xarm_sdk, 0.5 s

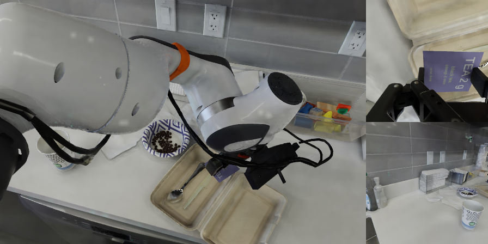R 438 -340 94, 10 21 -97, -80 59 5, 66. Camera 26 -351 735, 63 19 -76, 28 -96 0
arm.set_servo_cartesian([438.1, -340.1, 93.8, 177.3, 13.4, -127.2])
arm.set_gripper_position(630)

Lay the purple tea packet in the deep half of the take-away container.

arm.set_servo_cartesian([402.8, -294.6, 37.2, 180.2, 13.1, -111.5])
arm.set_gripper_position(248)
